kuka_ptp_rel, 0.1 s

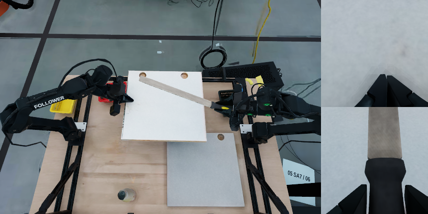R joints -7 38 52 -39 6 0, 52 -214 309, 22 86 -45, 97 -23 4, 26. L joints 34 66 51 -30 25 22, 119 157 218, 1 -77 -64, -100 -1 0, 0. Camera -274 12 1025, 41 1 -91, 2 -100 0

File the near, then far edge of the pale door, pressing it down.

R: PTP_REL {A1 0.68, A2 3.74, A3 1.35, A4 1.35, A5 3.13, A6 3.12}
R: GRIP(0.0)
